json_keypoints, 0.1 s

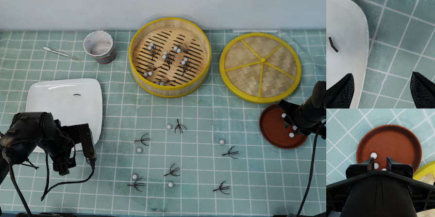R 274 -338 51, 1 0 -100, 64 77 1, 24. L 190 280 70, 0 0 -100, -96 -29 0, 60. Camera -1 0 855, 38 3 -92, 1 -100 -3
{"right": {"points": [273.0, -338.5, 170.5, 260.5, -355.1, 50.4, 288.4, -321.7, 50.7]}, "left": {"points": [190.5, 280.6, 190.1, 152.4, 268.6, 70.1, 228.6, 292.1, 70.0]}}

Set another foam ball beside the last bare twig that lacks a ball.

{"right": {"points": [265.2, -346.1, 162.5, 252.4, -362.3, 42.3, 280.0, -329.6, 42.6]}, "left": {"points": [190.3, 280.6, 190.0, 152.1, 268.6, 70.0, 228.7, 292.2, 70.0]}}
